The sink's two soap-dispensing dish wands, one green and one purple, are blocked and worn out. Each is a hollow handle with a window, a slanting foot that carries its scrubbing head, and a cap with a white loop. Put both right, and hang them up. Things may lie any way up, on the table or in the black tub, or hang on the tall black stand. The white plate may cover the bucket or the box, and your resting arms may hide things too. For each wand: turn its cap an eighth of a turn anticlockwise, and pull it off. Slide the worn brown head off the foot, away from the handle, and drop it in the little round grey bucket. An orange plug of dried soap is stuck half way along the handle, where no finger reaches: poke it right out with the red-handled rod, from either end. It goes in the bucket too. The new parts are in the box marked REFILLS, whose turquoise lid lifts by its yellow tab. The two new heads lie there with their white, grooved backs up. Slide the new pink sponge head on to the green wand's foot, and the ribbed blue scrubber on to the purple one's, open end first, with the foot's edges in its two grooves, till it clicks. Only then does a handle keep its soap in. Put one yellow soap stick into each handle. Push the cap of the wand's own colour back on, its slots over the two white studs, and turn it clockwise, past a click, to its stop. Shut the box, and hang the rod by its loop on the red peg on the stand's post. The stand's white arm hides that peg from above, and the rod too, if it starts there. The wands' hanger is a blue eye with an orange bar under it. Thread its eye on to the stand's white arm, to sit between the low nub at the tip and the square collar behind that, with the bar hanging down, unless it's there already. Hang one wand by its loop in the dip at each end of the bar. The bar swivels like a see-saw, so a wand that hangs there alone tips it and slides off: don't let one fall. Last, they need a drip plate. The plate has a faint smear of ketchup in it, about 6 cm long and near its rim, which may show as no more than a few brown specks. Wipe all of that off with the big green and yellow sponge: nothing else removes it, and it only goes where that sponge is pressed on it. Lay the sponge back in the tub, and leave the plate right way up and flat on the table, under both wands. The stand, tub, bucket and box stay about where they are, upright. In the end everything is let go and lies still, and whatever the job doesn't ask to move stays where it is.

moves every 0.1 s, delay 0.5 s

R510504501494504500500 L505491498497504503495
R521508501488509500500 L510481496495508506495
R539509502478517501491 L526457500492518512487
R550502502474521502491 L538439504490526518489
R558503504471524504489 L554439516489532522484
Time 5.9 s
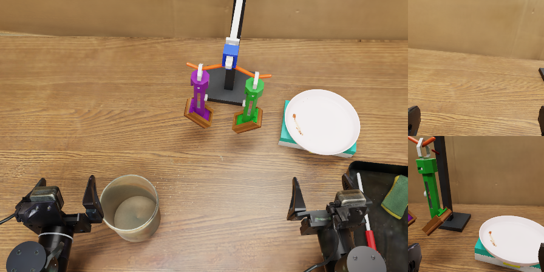C563 R558668316490502599599502510094 L439673316499510600600491502094

R561506504470525505493 L565444524491536523489
R563510503469525507491 L571460530492534523486
R566510503469525508494 L571470533494531522491
R569512500470526509494 L572481533496528520488
R571514498470526510500 L572488534498526519492
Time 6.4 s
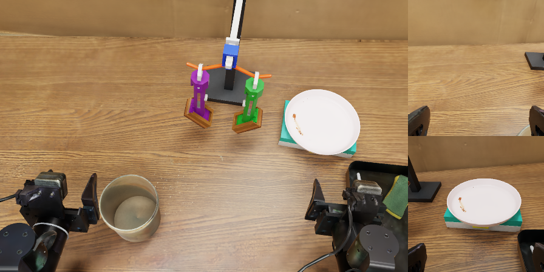C563 R573677315511535593599505487084 L446663315513525596599501486076

R562521499476522508500 L573496530499524517490
R554524504483518506500 L574501528500523516493
R536524506491511502500 L574508524501522515490
R525521508497507500500 L574509522502521513493
R516508508501504498500 L574516518502521512491
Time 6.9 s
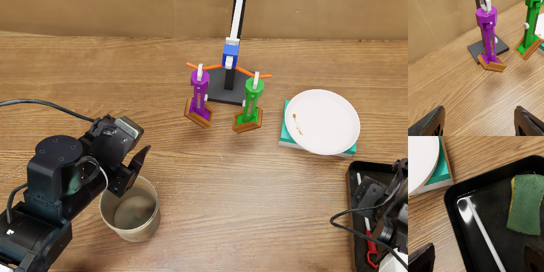C563 R598688313526580554587505451071 L477650327545546576579519442054

R510502504501503498500 L574520515502521512494
R508498502501503498500 L574525510501521511500
R508497502501503498500 L575529508502520511500
R507497501501503498500 L574533503502520510500
R507497502501503498500 L573536500501520509500
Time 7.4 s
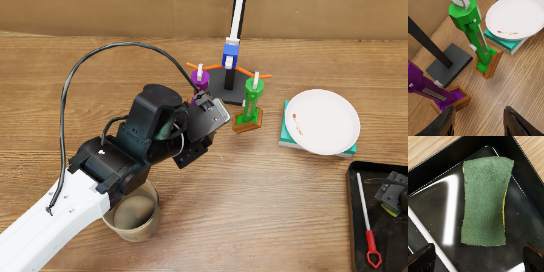C563 R613700314525592531577500437070 L509656337556560557551529419038

R506497502501502498500 L570539496501520509500
R505498501 L569540494501520507500
R503498501 L560539495501517505500
R502498501 L552539498501514503500
R501498502 L538532502501509502500
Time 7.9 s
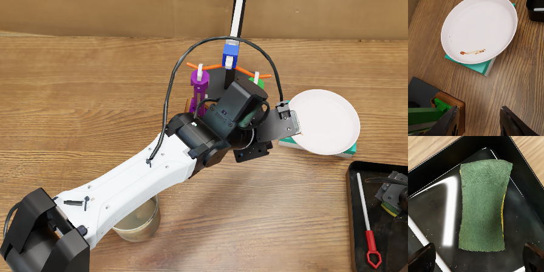C563 R614701315526592531577500436070 L539671340559570540523533408034

R501498502 L529525505501506501500
R501498502 L518513503501504500500
L511505501
L508500499
L508500498
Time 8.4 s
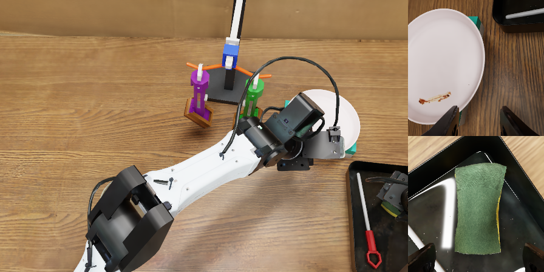C563 R615701314528591530576499435070 L563688339559576528500534406034

L507501498
L507502498
L506502498
L504503498
L502502499
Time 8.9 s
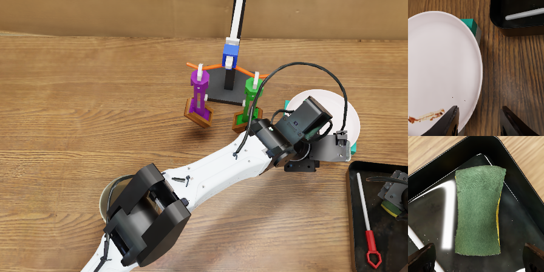C563 R615700315528591531576499435070 L567693340559576527498535406034

hold
hold
hold
hold
hold
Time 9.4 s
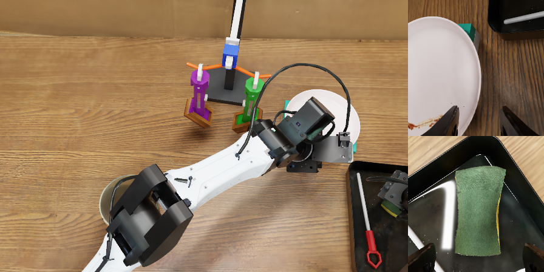C563 R615700315528591531576499435070 L569693340559576526496535407034

R501506503 L504504502500499500506
R502512506 L509509504501499500506
R503518506 L512514506502499501508
R502521505 L513517506502499501505
R500522503 L511514507
R498522502498500502500 L509511508
R497521500498501502500 L507508508502498501500
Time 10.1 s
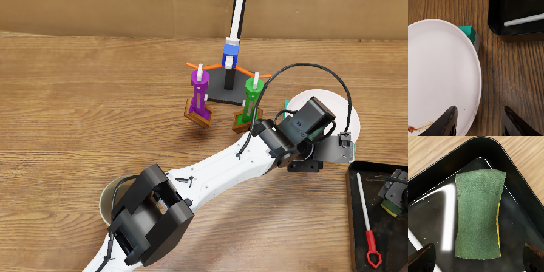C563 R616701316529590532576499435070 L570694340560576526496536407037

R496521498497501503500 L506507507
R494517495497501503500 L503506505
R494515495497501502500 L502507504
R495514496 L502507504
R495516495497501502500 L502507504
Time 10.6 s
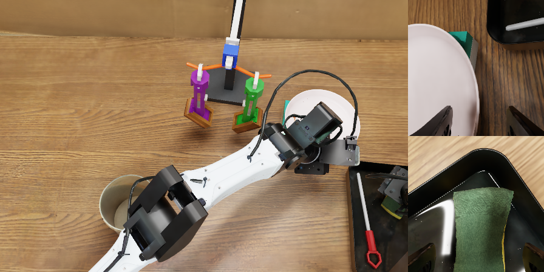C563 R620707320529590533576499435070 L575700341560575526495536407043

R495517494497501502500 L500506503501498501476
R495517494497500502500 L499504503501498501476
R494515494497500502500 L498502502501498501489
R492513492497500502500 L498502502
R492511492497500502500 L498503502
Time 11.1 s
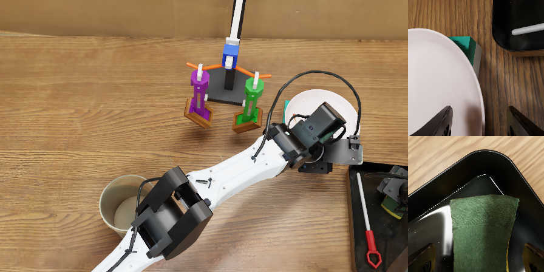C563 R621710322529590533575500434070 L578702343560575527495537407043

R492510492497500502500 L498503502
R491510491497500502500 L498503502
R491510491497500502500 L498503501500499501480
R493509492497500502500 L498503500500499501480
R496505496 L498503500
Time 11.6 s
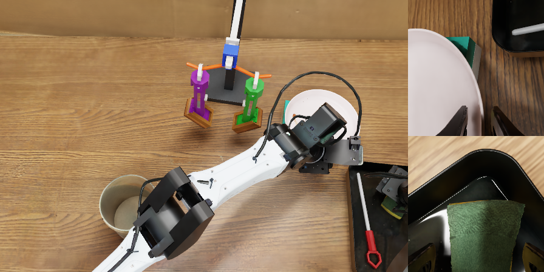C563 R622712323529590533575500434070 L578703343560575527495537407020

R498503497 L499503499
R498502498 L499502499
R498502498 L499502499
R499501499499500500460 L499502499
R499501499499500500460 L498501500
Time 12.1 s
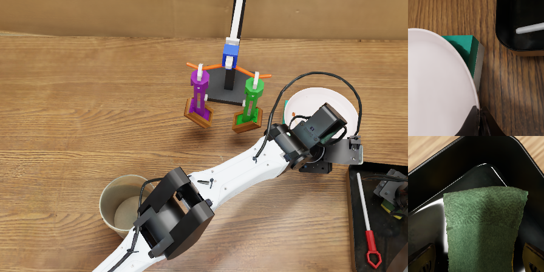C563 R620714321528591531575500434070 L578703344560575528496538408003

R499501500500500500460 L498501499
R499500500500500500460 L498501499
R499500500500500500460 L498501499
R499500500500500500460 L498501499
L498501499
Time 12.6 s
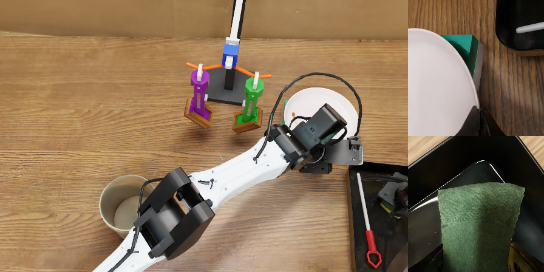C563 R620715320528591531574499433045 L578703344559575529496538408003

hold
L498501499
hold
L499491500
L499481500
L498464500500501500498
L500449501501502498498
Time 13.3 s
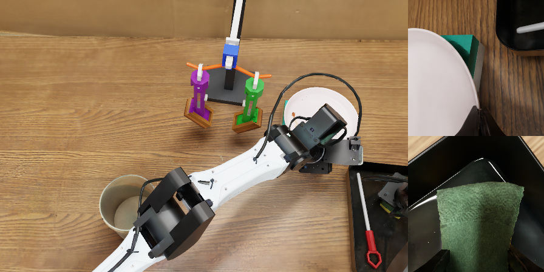C563 R620715320528591530574499433041 L578703344560575529496539408003

R502491504502499499490 L494443491503510497498
R505483508504499498490 L491440483505517495498
R503466508504499498490 L480450468505524496498
R502450507503499498490 L476451464506528494498
R500432510504498497490 L474458463506530492498
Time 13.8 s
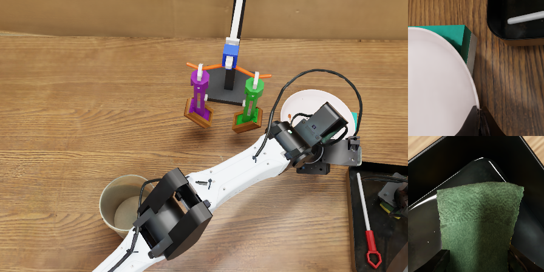C563 R620715320528591530574499433041 L575701341554580525494533406003

R501421514506498496490 L474468464506530492498
R486426514506486496490 L474479464506529491498
R472436513505475497490 L475485463506529490498
R455456511503462498490 L475489464505528489498
R446470512503454499490 L477492466505526488498
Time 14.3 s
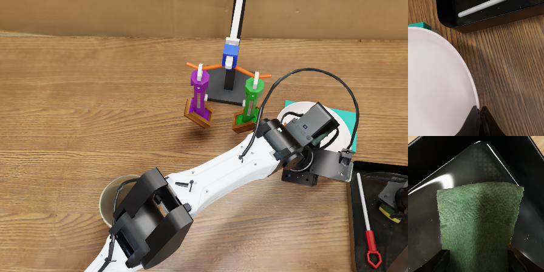C563 R617710317524594525574498433041 L564694328553584510474528407003

R440481509504449500490 L481499470505524487498
R436488504504447500490 L483505473505522487498
R433496496503446501490 L492512483505517488498
R432501493503446502490 L499515493505512489498
R434506491504446503490 L506510502505508490498
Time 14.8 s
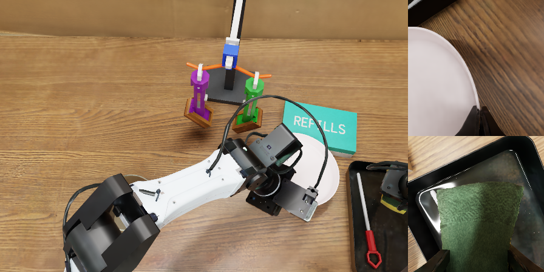C563 R605691317517595526588497453041 L548698310554583490447525419003

R434510490505446504490 L508511505504506492498
R445519491505456504490 L508512507503505494498
R455525495506467504490 L506512507502504495498
R470524500506480503490 L504508505501503496498
R479520501504489503490 L503506505501502498498
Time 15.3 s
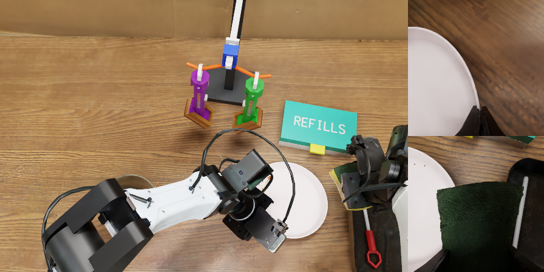C563 R580691316495596529598499518040 L540710300557580480435529430003

R488510502503495503490 L502505505
R493503502502497503490 L502505505
R495498504502498503490 L502505505
R495497505503498503490 L502505505
R495497505502498503490 L502505504
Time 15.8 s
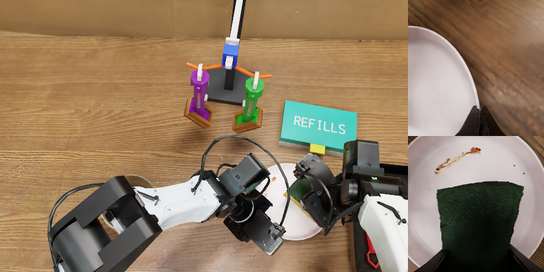C563 R562702312480595526580501560040 L542713300561577480435534433003

R495497505502498503490 L501505504
R496497504502498502490 L501505504
R497496504 L501505504
R498497503 L501505504
R499497502 L501504504
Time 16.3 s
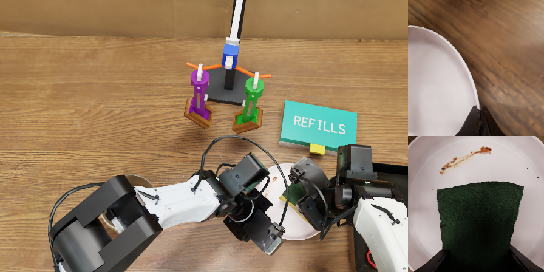C563 R560704312479595525579501561040 L542713300561576480434535434003

R500498502 L501505504
R501498502 L501504504
R501498502 L501504504
R501498502 L501504504
R501498502 L501504504
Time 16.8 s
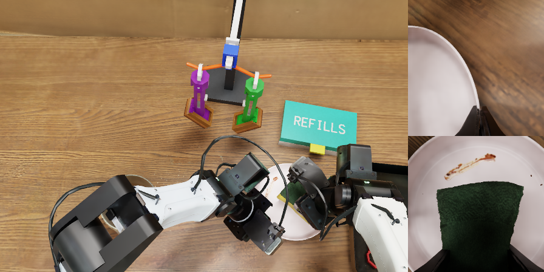C563 R559704312477594526578502562040 L542713300562576480434536434003

R501498502 L501505504
R501498502 L501504504
R501498502 L501505504
R500498502 L501504504
R501498502 L501505504
R501498502 L501505504
L501505504
L501504504
L501504504
L501504504
R497504504500503500490 L502504503504500497514
R494508508501506500490 L503504502508501493506
R491514510500510500490 L501503500510501491500
R490521507497513500490 L501497500512501490500
R490528503494515499490 L499497499512500491500
R492531500493516499490 L498497500513499491500
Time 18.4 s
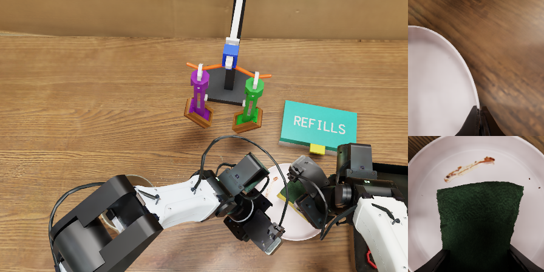C563 R559703313477593527578501563040 L542713301562576480434537434004

R496532496493515499490 L498497501509499495500
R500531493493512499490 L498497501506499499500
R502531490493508499490 L499497501504499501500
R503531488493505498490 L499497501503499501500
R501526487493494497490 L499497501503499501500
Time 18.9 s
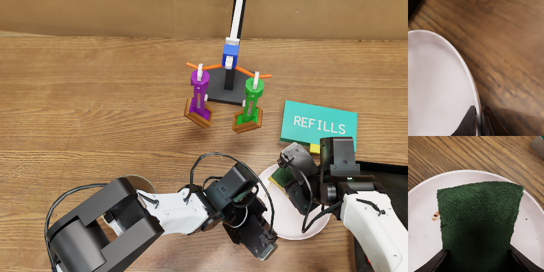C563 R554705323479591537582496557040 L543715301574567489442555440007

R499521486493485497490 L499497500503499501500
R497516485495471496490 L500497500
R494512484495461497490 L500497500
R491510483496454498490 L501497501
R490510481496450499490 L501497500
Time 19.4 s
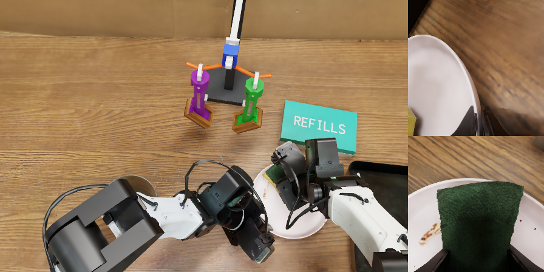C563 R552711326482591538587497550040 L543715301576564491444559442007

R491510481497459500490 L502497500
R494510482497469501490 L502497500
R500510486497495502490 L502497500
R505509491497518503490 L502497500
R508509492495535504490 L502497501
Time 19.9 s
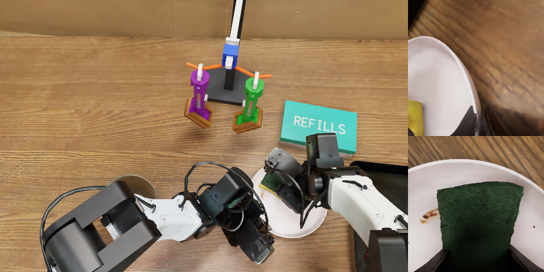C563 R551714324475593527562494578040 L542715301575565493444559443007

R510508494495545503490 L501497501
R512508496494549502490 L502497500
R513509497494550502490 L502497500
R510509494494526500490 L502497500
R506510489495501498490 L502497500
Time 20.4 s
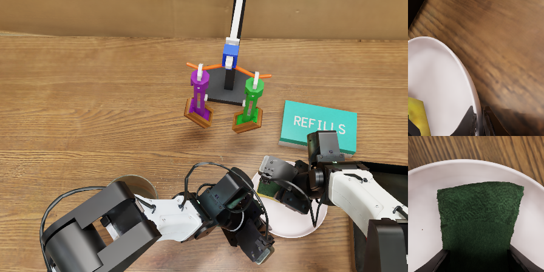C563 R549714323469592523546493588040 L542715301575566494444559443007

R503509487496478495490 L502498500
R499509485496464495490 L502498500
R496509485497456496490 L502498500
R493509483497453498490 L502498500
R494510482497463500490 L502498500
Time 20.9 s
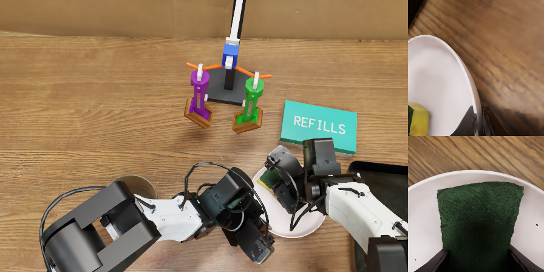C563 R550714325476591533579498561040 L542715302575566495444560443007

R497510484498475501490 L502498500
R504509487497500502490 L502498500
R510509489496520503490 L501498500
R512509488495535504490 L501498500
R514508489495545503490 L501498500
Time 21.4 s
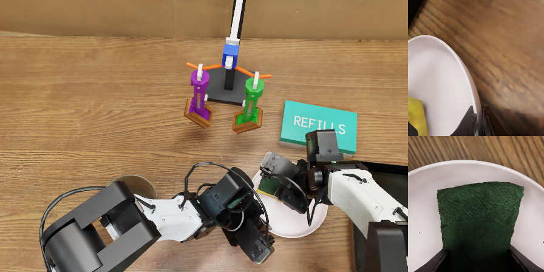C563 R549714323472593521547494588040 L542715302575566494444560443007

R515506489494544502490 L501498500
R515505488493541501490 L501498500
R513496485494527501490 L500499502495500505500
R512488484495515500490 L499499504489499511500
R514483479496505500490 L500499505486499513493
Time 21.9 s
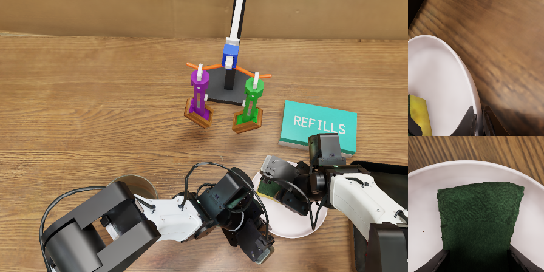C563 R550714322470592526552493585040 L542715302575566494443559443007

R516479480498499499490 L501501505485499513493
R517477485500496499490 L501505505490499509500
R515477487502493500490 L500507506495498504500
R509486492502494500490 L498507506498497501500
R504494496502496501490 L497508505498497502497
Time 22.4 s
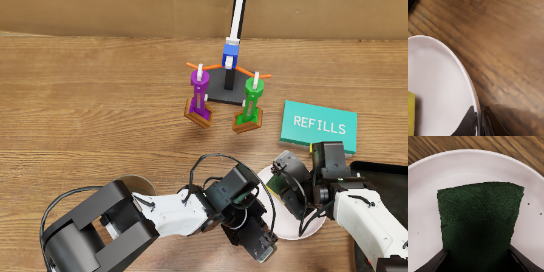C563 R553711319478593530578498563040 L542714300569572487437549439005

R501499498 L497508505498497502497
R501500497 L497508505498497502497
R501500497 L497507505498497501497
R501500497 L497505505
R501500497 L497505503
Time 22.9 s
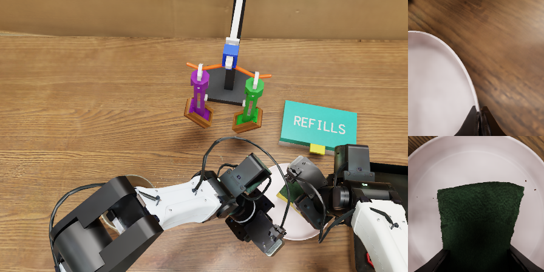C563 R559703313479593529576497565040 L543713300562576480433538436004

R500500497 L498504501
R500500498 L498504500
L498504500
R500501499 L498504500
R500502499 L498504500
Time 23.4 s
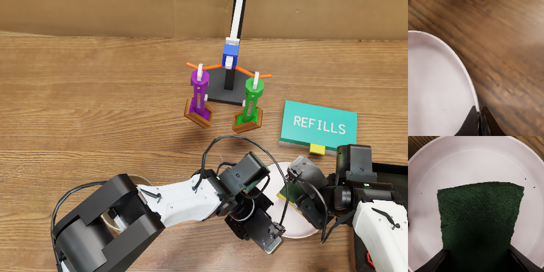C563 R559703313477593529575497566040 L543714301562576480434537435004

L498504500
L498503500
L498503500
L498503500
R500502498 L498502500
R500501499 L498502500
L498502500
L498502500
L498502500
L498502500
L498502500
L498502500
L498502500
R506493495 L499492499
R512485492 L499482498
R529475499501509499490 L485481505500492500497
R542467511504517498490 L471481512501483499497
R556469522505529498490 L460484519501476498497
R562476524504538498490 L459485522502473497497
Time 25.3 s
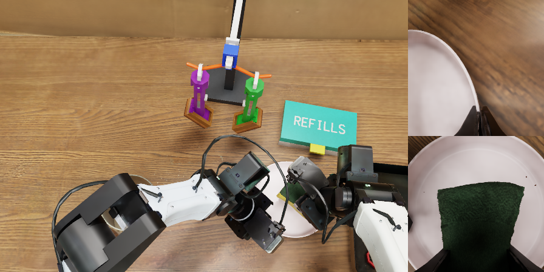C563 R559702312477593529575498566040 L543714301562576480434536434004

R567484523502545499490 L464485526502474497497
R571488522501549499490 L468485529503475497497
R575487520502551499490 L476485535503477497497
R576486518503552499490 L481485539503479497497
R575490515504552499490 L489485541504482497497
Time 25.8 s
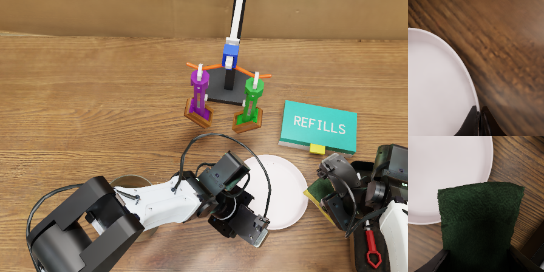C563 R574695311484593532588499547040 L531714305562578490447533422004

R575494512505551499490 L495486543504484497497
R556510507504539499490 L500486545504486497497
R537523505503527499490 L503486548505487497497
R518533502501515500490 L503489542505489497497
R507543495497509501490 L504493536505492498497
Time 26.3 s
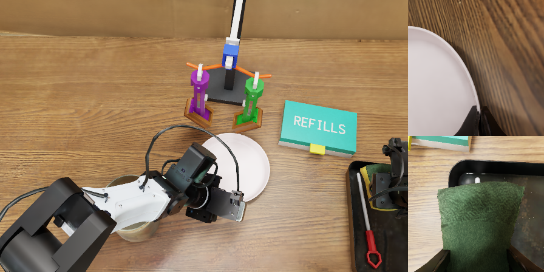C563 R601692318506593537599499487040 L518714318561579512477532408004

R503543493496506501490 L506497523504496498497
R503539494497505500490 L506501513504499498497
R503532495497504500490 L505501506503501499497
R503528495497503500490 L504501502
R503524497497503500490 L503501501
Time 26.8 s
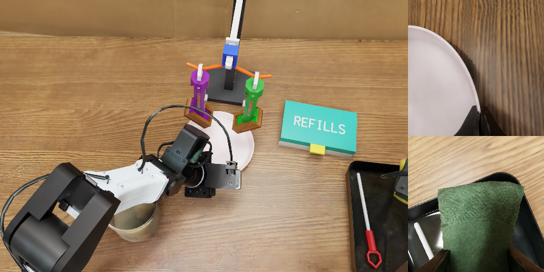C563 R618697322521590539587501451040 L515714333557578525497532405004

R503522497498502499490 L503500501
R503516496498502499490 L503500500
R502511495497502500490 L503500501
R503507497497502499490 L503501500
R504506497498502499490 L503500501
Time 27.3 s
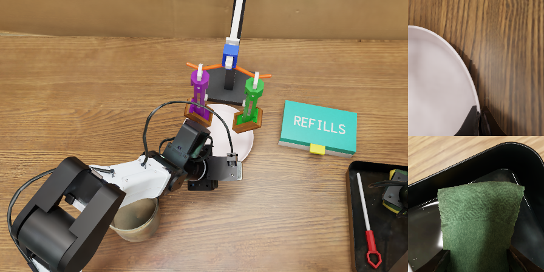C563 R618710321521590537586501449040 L516714338557577529501534406004

R504505497498502499490 L503500501
R504505497498502499490 L503500501
R503504498 L503500501
R503502499 L503501501
R502502499 L503500500
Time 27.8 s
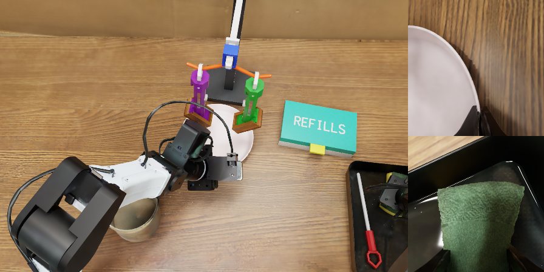C563 R618713321521591537586501449040 L516714338557577529501534406004

R501501499 L503500501
L503501500
L503500501
L503501500
L503500501
